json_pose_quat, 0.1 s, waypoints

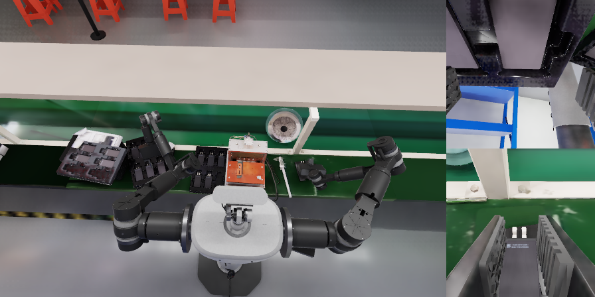R 521 -461 88, 79 -2 -61, -2 -100 1, 21. L 423 448 184, -49 -20 -85, 37 -93 0, 80. Camera -175 31 1445, 49 3 -87, 5 -100 -1
{"right": {"position": [0.521, -0.461, 0.088], "rotation": [0.006, 0.897, -0.007, 0.441], "gripper": 0.021}, "left": {"position": [0.423, 0.448, 0.184], "rotation": [0.052, 0.944, 0.183, -0.269], "gripper": 0.080}}

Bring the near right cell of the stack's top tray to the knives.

{"right": {"position": [0.520, -0.460, 0.088], "rotation": [0.006, 0.898, -0.007, 0.441]}, "left": {"position": [0.421, 0.447, 0.169], "rotation": [0.050, 0.945, 0.187, -0.263]}}
